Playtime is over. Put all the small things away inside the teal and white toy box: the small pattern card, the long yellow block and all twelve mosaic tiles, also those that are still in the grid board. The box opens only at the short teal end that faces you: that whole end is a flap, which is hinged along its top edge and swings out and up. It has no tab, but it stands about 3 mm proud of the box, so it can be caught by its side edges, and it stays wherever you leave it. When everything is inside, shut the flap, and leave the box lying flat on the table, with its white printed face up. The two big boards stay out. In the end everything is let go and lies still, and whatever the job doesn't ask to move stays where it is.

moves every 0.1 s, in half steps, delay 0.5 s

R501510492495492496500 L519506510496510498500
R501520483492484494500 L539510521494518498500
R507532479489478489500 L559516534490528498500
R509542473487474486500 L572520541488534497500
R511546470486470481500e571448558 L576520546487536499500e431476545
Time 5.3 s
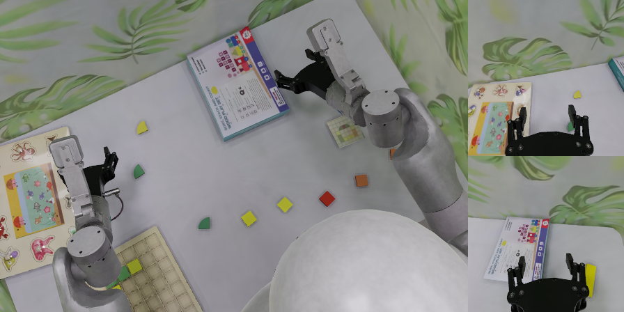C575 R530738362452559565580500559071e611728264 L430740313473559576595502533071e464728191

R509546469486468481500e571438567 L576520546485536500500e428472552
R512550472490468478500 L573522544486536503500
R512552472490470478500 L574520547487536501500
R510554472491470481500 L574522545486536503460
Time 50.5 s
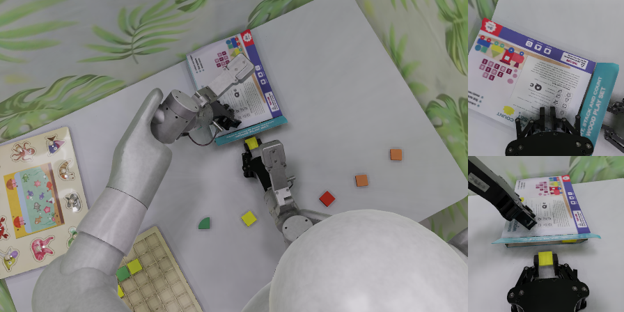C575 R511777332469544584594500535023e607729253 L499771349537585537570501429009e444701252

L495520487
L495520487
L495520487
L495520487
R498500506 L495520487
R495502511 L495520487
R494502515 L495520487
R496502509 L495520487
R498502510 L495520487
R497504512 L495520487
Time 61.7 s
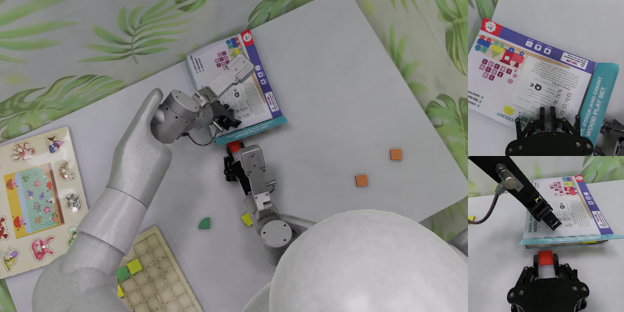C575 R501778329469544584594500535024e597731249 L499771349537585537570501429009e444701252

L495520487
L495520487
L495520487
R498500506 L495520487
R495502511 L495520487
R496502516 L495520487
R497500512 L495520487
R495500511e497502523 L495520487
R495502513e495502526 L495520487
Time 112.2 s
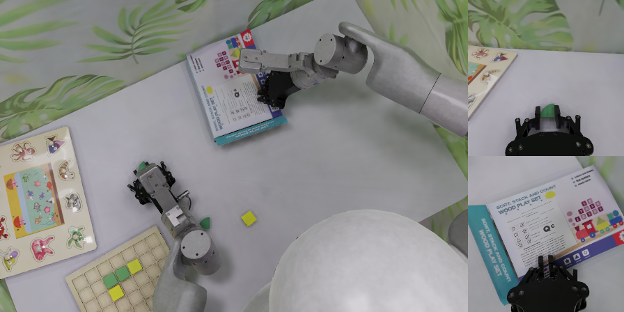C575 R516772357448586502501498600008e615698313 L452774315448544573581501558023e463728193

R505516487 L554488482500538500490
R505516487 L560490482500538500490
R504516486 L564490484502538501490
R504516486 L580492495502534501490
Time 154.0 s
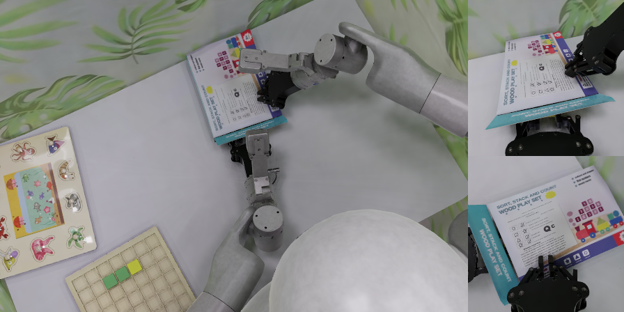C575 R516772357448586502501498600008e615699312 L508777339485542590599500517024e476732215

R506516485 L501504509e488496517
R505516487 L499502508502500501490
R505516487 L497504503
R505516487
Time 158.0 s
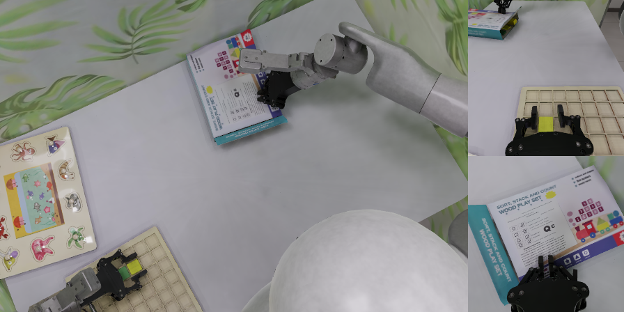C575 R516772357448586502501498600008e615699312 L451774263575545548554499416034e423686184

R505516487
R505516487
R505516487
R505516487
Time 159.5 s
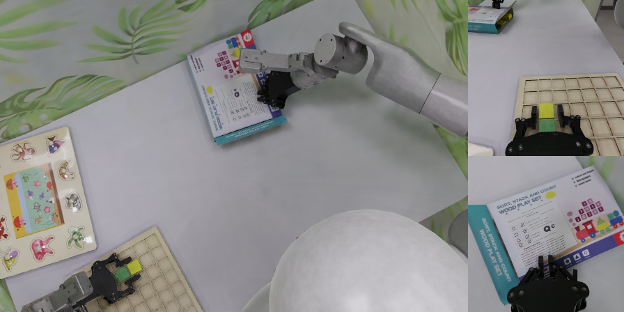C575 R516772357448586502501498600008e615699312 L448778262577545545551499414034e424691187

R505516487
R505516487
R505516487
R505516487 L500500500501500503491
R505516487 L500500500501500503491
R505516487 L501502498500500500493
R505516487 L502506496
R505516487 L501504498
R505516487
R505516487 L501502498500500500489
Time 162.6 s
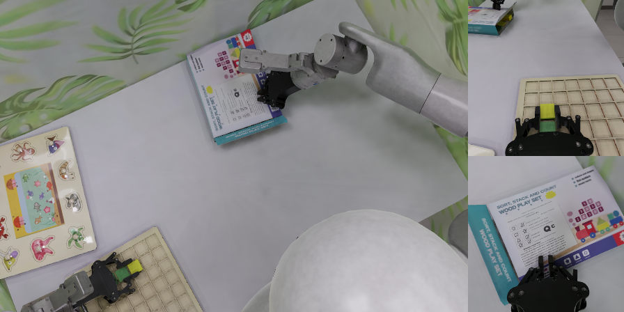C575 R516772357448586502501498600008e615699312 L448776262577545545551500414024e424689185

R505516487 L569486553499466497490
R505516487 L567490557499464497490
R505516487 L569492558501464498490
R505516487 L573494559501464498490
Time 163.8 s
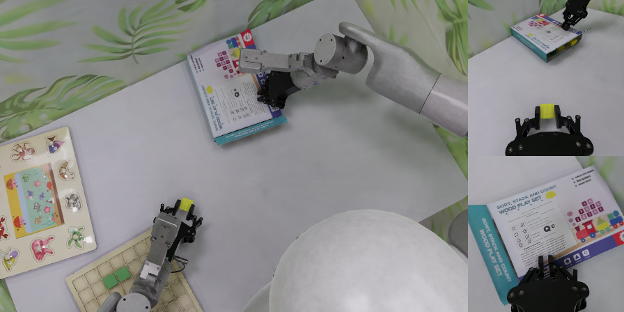C575 R516772357448586502501498600008e615699312 L477769296525547585596502471024e429696182

R505516487 L561516576501462498490e636582563
R505516487 L545520573502468496490
R505516487 L534518573503478499490
R505516487 L511514557502488501490
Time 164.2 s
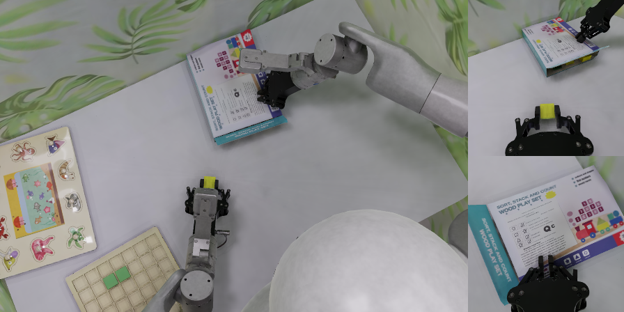C575 R516772357448586502501498600008e615699312 L490771308502546589600501497024e444716189

R505516487 L501508544503494499490
R505516487 L492504523
R505516487 L498500510
R505516487
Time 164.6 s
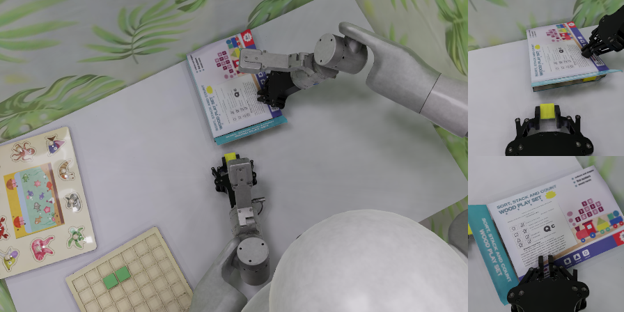C575 R516772357448586502501498600008e615699312 L500775323481546587598500521024e467730201

R505516487
R505516487 L498496504
R505516487 L498496504
R505516487 L499498502
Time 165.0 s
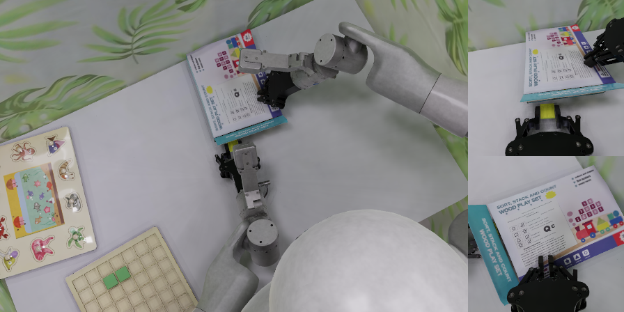C575 R516772357448586502501498600008e615699312 L501777329478545586597500525024e473732208

R505516487
R505516487
R505516487 L498500506
R505516487 L497500512
R505516487 L494502515
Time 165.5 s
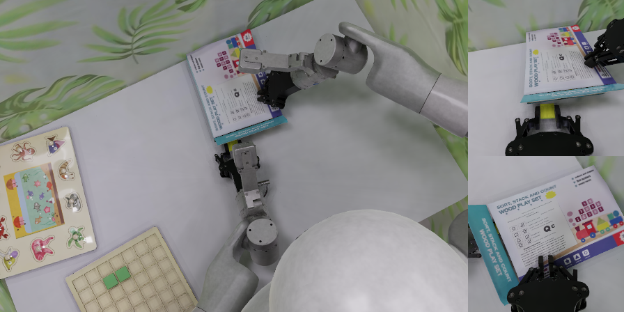C575 R516772357448586502501498600008e615699312 L501777330478545586597500525024e473732208

R505516487 L496502509
R505516487 L496502509
R505516487 L497502512
R505516487 L495502513
R505516487 L495502511
R505516487 L495504511501500503490
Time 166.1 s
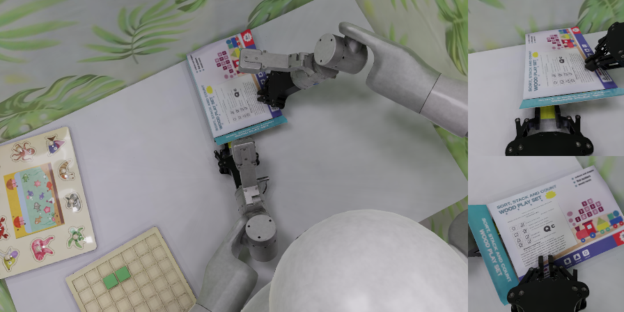C575 R516772357448586502501498600008e615699312 L500777332478545587597500525024e473732209

R505516487 L496504514504500502490
R505516487 L496504514
R505516487 L496502509504500502490
R505516487 L495502511
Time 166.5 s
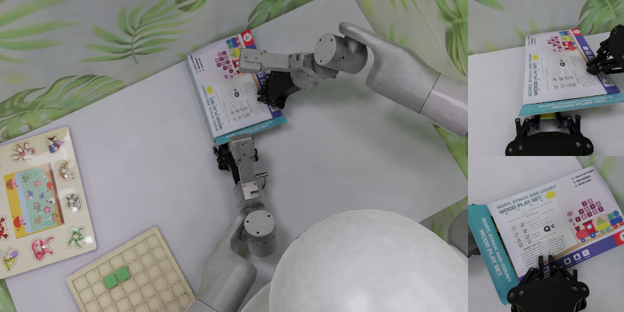C575 R516772357448586502501498600008e615699312 L500777334478545587597499525024e473732211

R505516487 L497504512503500503490
R506516485 L498502510
R505516487 L499502508e490498513
R505516487 L499502508e488496512
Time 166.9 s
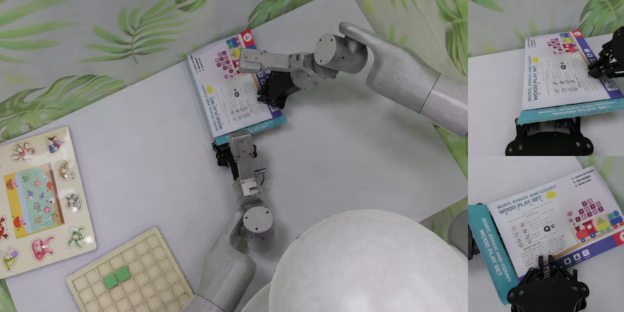C575 R516772357448586502501498600008e615699312 L499777337478543587597499525024e474732213

R505516487 L496500505
R505516487 L496502498
R505516487 L496502498
R505516487 L496502498
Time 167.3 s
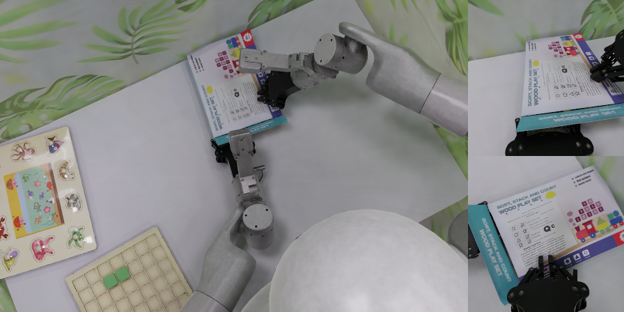C575 R516772357448586502501498600008e615699312 L499777339477541588597500525024e474732215

R505516487 L496502498
R505516487
R505516487
R505516487
R505516487 L499500497502500501514
R505516487 L500500496
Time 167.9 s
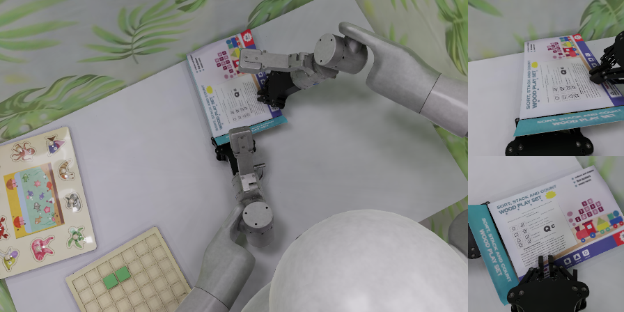C575 R516772357448586502501498600008e615699312 L499777340477541588597500525024e473732216

R505516487 L503498488
R505516487 L506494481500500500493
R505516487 L513492464501500498491
R505516487 L516490448501500498494
R505516487 L510488430496508498500
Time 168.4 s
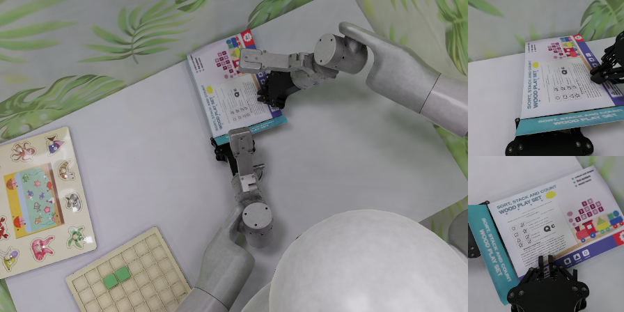C575 R516772357448586502501498600008e615699312 L498777340477540589597500525030e472732216

R505516487 L499486421493514497500
R505516487 L472486412492524499500
R505516487 L457484408494534499500
R505516487 L437486412496538500500
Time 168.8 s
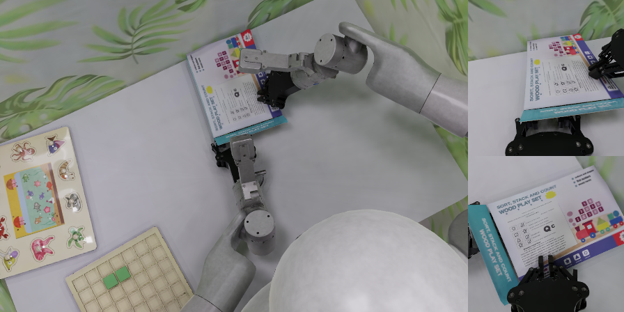C575 R516772357448586502501498600008e615699312 L499776334476540589597501526028e471731211

R505516487 L433486423498538499500
R505516487 L428488428499536502500
R505516487 L429488431501536503500
R505516487 L429490433501538503500
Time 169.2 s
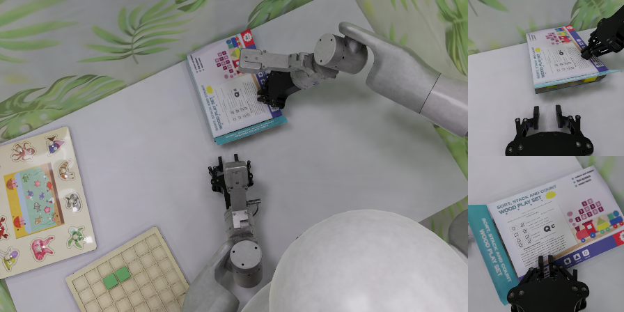C575 R516772357448586502501498600008e615699312 L497773319489544589599500512028e458726198

R505516487 L426492434499538502500
R505516487 L424498433498538504507
R505516487 L424500433500536504507
R505516487 L424504433501536503505
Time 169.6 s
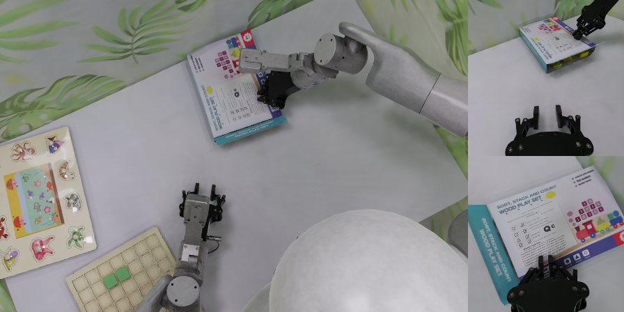C575 R516772357448586502501498600008e615699312 L485771303514545588599499485028e436708185

R505516487 L424506433499536502500
R505516487 L423508435499536502500
R505516487 L425508437501536503500
R505516487 L425510437501536503500
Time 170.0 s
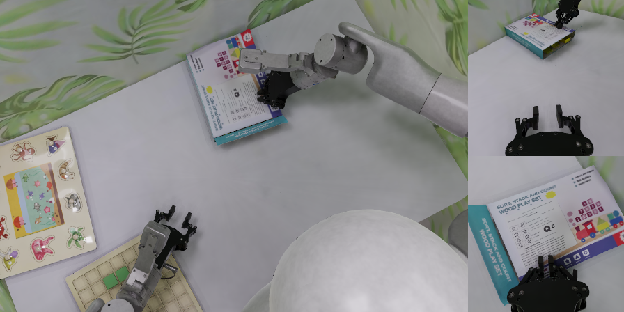C575 R516772357448586502501498600008e615699312 L472770289538545581590499457031e426689180

R505516487 L426510438499536502500
R505516487 L437512449501530503500
R505516487 L447514462502524501500e507540518
R505516487 L465516474500518500500e507538518
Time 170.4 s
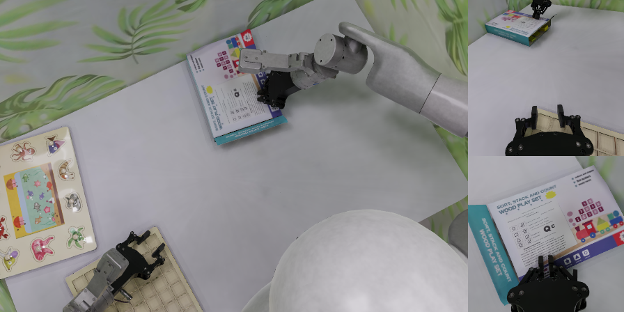C575 R516772357448586502501498600008e615699312 L458771274559545567575499434034e423682180

R505516487 L476518485502510501500
R505516487 L490516493
R505516487 L498514499
R505516487 L504510502
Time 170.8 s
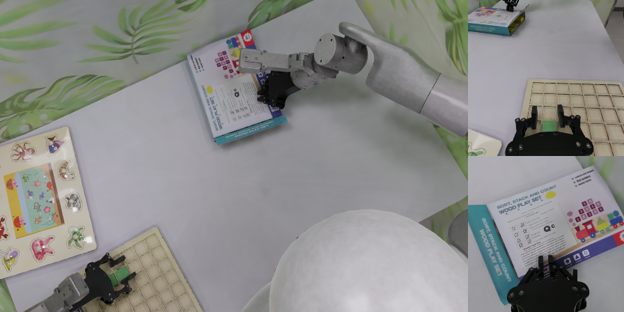C575 R516772357448586502501498600008e615699312 L445773261574546550556500417034e423685183

R505516487 L504510500
R505516487 L504506500
R505516487 L503502499e495496507
R505516487 Le495494507
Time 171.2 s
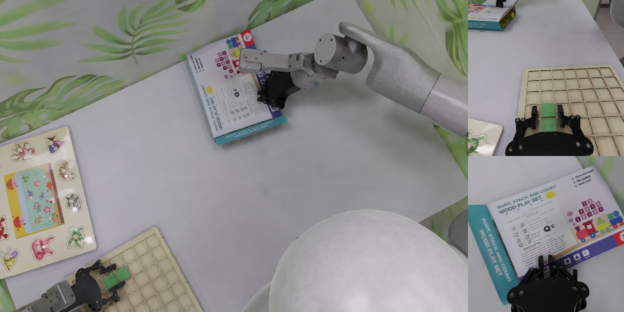C575 R516772357448586502501498600008e615699312 L441776258576546546551501414034e424690186

R505516487
R505516487
R505516487
R505516487
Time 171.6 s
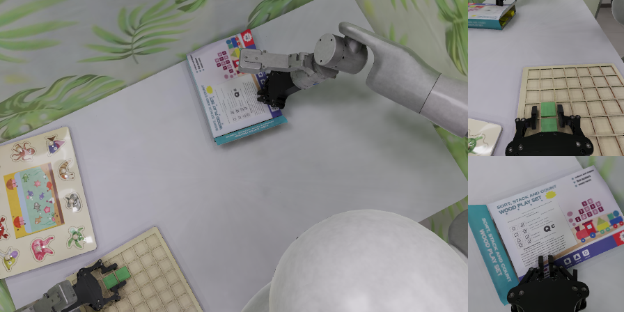C575 R516772357448586502501498600008e615699312 L441778258577545546551501414034e424692186

R505516487
R505516487 L502500496498500499491
R505516487 L502500496498500499491
R505516487 L503502497500500500494
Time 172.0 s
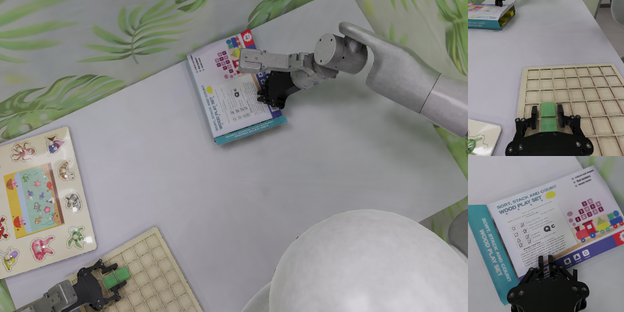C575 R516772357448586502501498600008e615699312 L441778259577545545551501414034e424691187

R505516487 L505504498
R505516487 L503504499
R505516487
R505516487 L503502499500500500489
R505516487 L503502499500500500489
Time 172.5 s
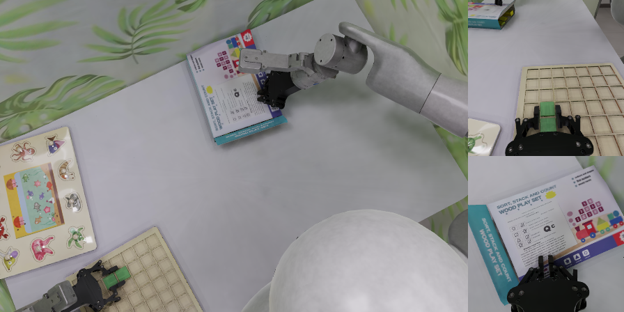C575 R516772357448586502501498600008e615699312 L441778258577546545551500414026e424691187

R505516487 L503502499500500500491
R505516487 L503502499498502499492
R505516487 L501502498498502499492
R505516487
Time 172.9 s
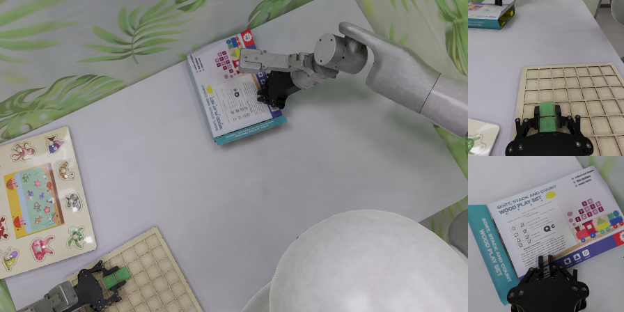C575 R516772357448586502501498600008e615699312 L441778258577545546551500414025e424691187

R505516487
R505516487
R505516487
R505516487
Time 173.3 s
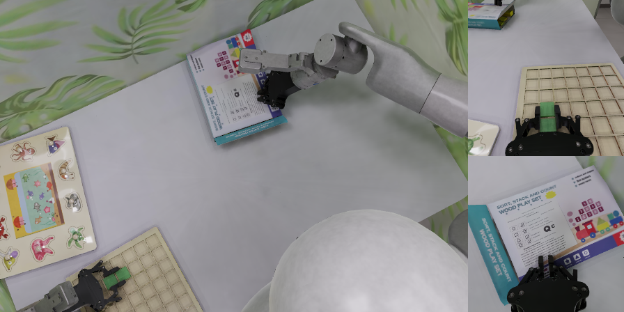C575 R516772357448586502501498600008e615699312 L441778258577545545551500414024e424691187

R505516487
R505516487
R505516487
R505516487 L500496500
R505516487 L500492500
R505516487 L500484500
R505516487 L499478502
R505516487 L509464524502490501490
R505516487 L520454545502480501490
R505516487 L537454561500474500490
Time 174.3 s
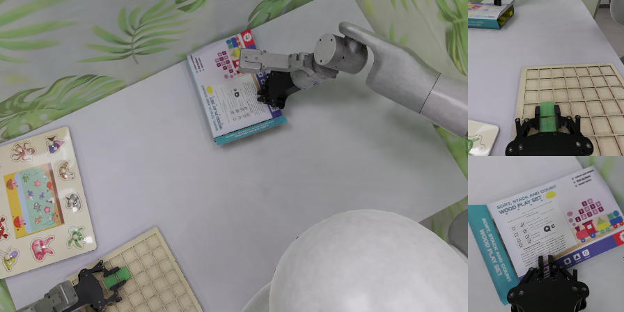C575 R516772357448586502501498600008e615699312 L441778258577545545550500414024e424691187

R505516487 L548460577500468500490
R505516487 L554462582503466499490
R505516487 L554466582501466498490
R505516487 L555472580501466498490
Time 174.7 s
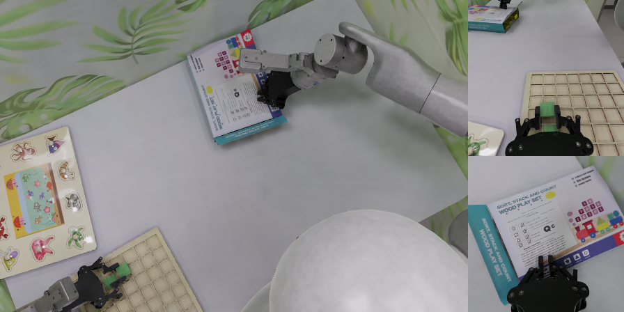C575 R516772357448586502501498600008e615699312 L443773261574546549555500416024e423686184

R505516487 L557472581501466498490
R505516487 L561478576501466498490
R505516487 L564480575503466499490
R505516487 L569488567501466498490
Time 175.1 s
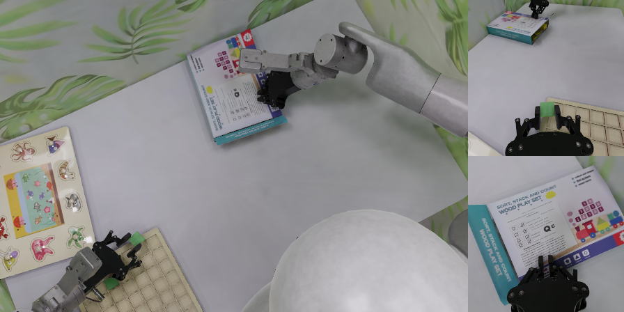C575 R516772357448586502501498600008e615699312 L451766277560546566574500433024e422680180

R505516487 L574494562502466496490
R505516487 L576500556502466496490
R505516487 L578506553502464496490
R505516487 L582512548502464496490
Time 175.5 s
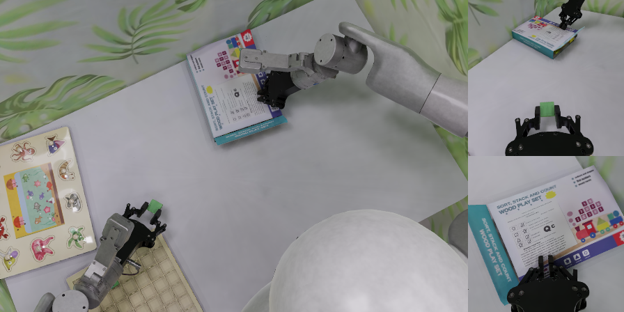C575 R516772357448586502501498600008e615699312 L461763293540547579589501455024e423683181

R505516487 L584516542500466496490
R505516487 L583524540500466496490
R505516487 L581528539501464498490
R505516487 L580534543499464497490
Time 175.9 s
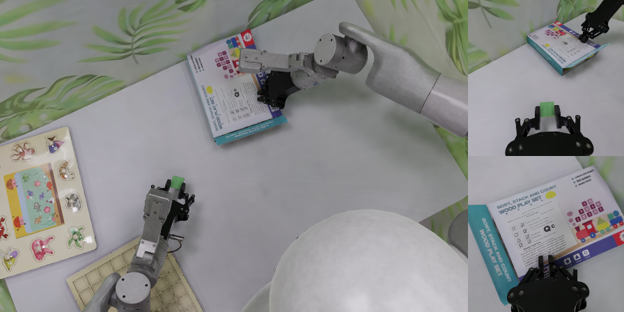C575 R516772357448586502501498600008e615699312 L473763305517547587598502480024e429698185

R505516487 L577536548500466496490
R505516487 L558534553501472498490
R505516487 L542532555501478498490e600530556
R505516487 L517520546503486499490e563514542
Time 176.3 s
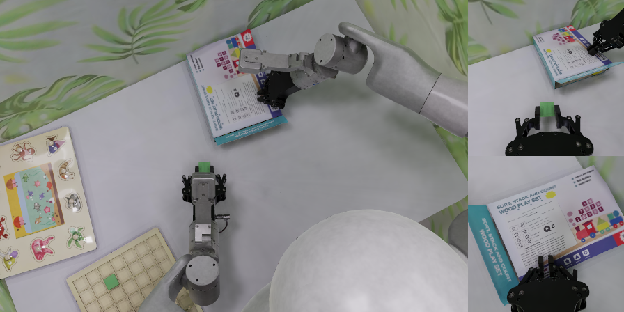C575 R516772357448586502501498600008e615699312 L488767314493546589600501507024e446718194

R505516487 L502514536503492499490
R505516487 L491506520
R505516487 L495500511
R505516487 L496498505
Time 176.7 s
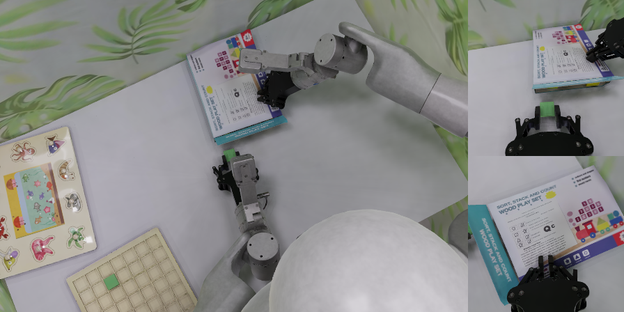C575 R516772357448586502501498600008e615699312 L501774323474546585596501529024e468731205

R505516487 L498498504
R505516487 L497498503
R505516487 L497498503
R505516487 L498498504
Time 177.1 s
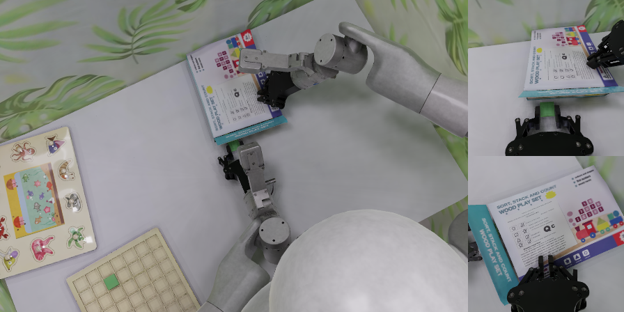C575 R516772357448586502501498600008e615699312 L502777329470545584594500533024e476733211

R505516487
R505516487
R505516487
R505516487
R505516487 L498500506
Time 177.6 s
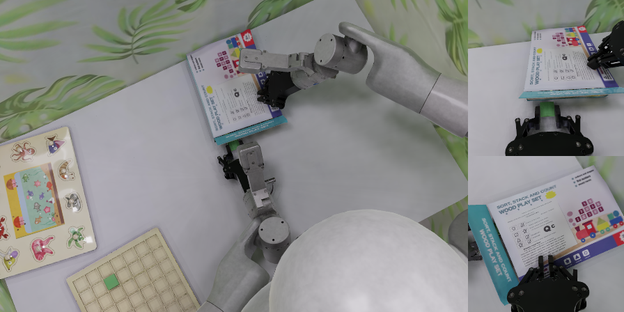C575 R516772357448586502501498600008e615699312 L502777329470545584594500533024e476733211

R505516487 L495502511
R505516487 L495502513
R505516487 L498500510
R505516487 L498500510
R505516487 L497500512
R505516487 L494500515
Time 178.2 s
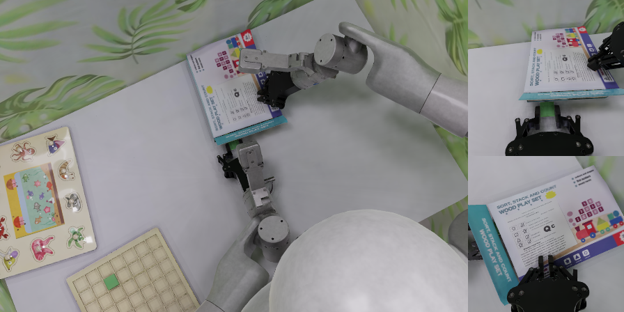C575 R516772357448586502501498600008e615699312 L501777330470545584594500533024e475733211

R505516487 L495500513
R505516487 L495502511502500501490
R505516487 L495504511e490496518
R505516487 L495502513503500503490e490496519
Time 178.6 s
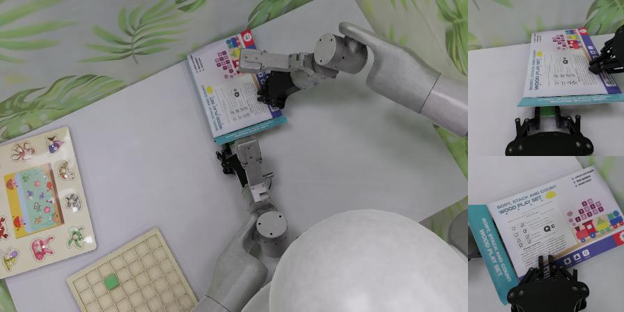C575 R516772357448586502501498600008e615699312 L501777332470545584594500534024e476733213

R505516487 L493500510
R505516487 L496502509
R505516487 L496500514502500501490
R505516487 L496502516504500502490
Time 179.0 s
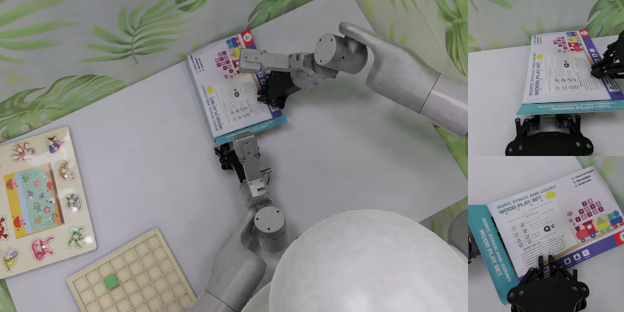C575 R516772357448586502501498600008e615699312 L500777335470544585594499534024e476732215

R505516487 L495502513
R505516487 L496502509
R505516487 L497502507502500501490
R505516487 L498502504e490498509
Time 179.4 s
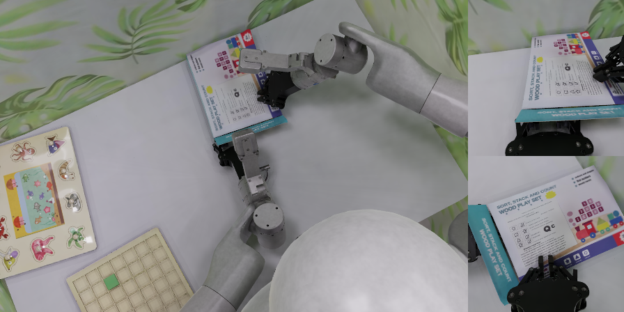C575 R516772357448586502501498600008e615699312 L499777337470543585594500534024e475732218

R505516487 Le491498507
R505516487
R505516487 L497502497
R505516487 L497502497
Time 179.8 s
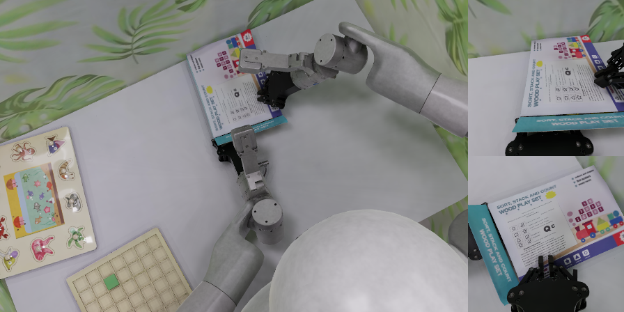C575 R516772357448586502501498600008e615699312 L498777340469541586594500534024e475732220

R505516487
R505516487
R505516487
R505516487 L499500497500500500514
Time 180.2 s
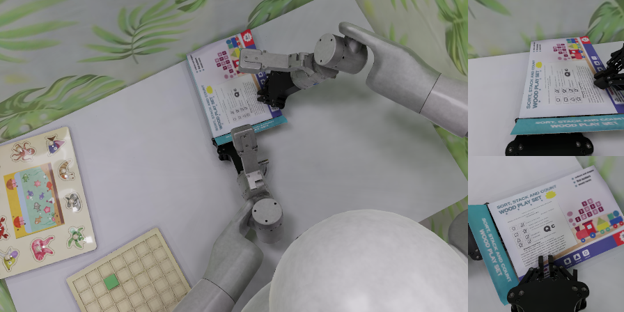C575 R516772357448586502501498600008e615699312 L498777340469540586594500534024e474731221

R505516487 L502500496
R505516487 L505498489
R505516487 L509492484500500500493
R505516487 L515490465500500500491
R505516487 L522488448500502500494
R505516487 L515488430496508498500
R505516487 L501484420493512497500
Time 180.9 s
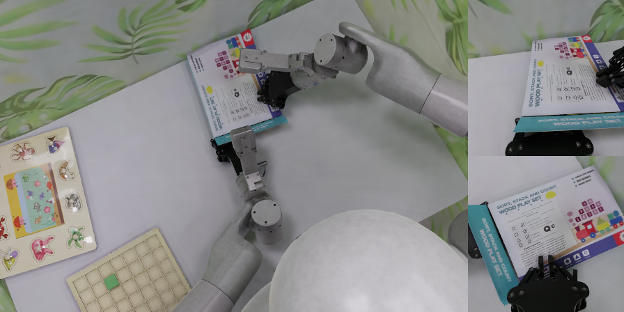C575 R516772357448586502501498600008e615699312 L498778339469540586594500534035e474731220

R505516487 L472484412493522497500
R505516487 L453482406494532498500
R505516487 L431484407497536501500
R505516487 L427484412500538500500
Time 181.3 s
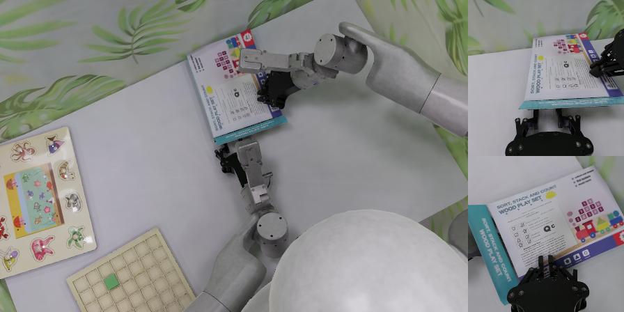C575 R516772357448586502501498600008e615699312 L500776331470541586594501533028e471731214

R505516487 L420486418500534500500
R505516487 L415488418499528502500
R505516487 L415490418499516502507e443396439
R505516487 L415494418499506502507e462404447
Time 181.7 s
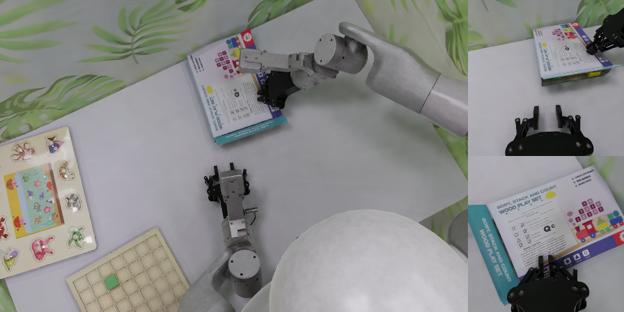C575 R516772357448586502501498600008e615699312 L494773313486545588599500516028e453724198

R505516487 L421498416499494502505
R505516487 L418502417499486502500
R505516487 L423504420498474499500
R505516487 L423508420498466499500
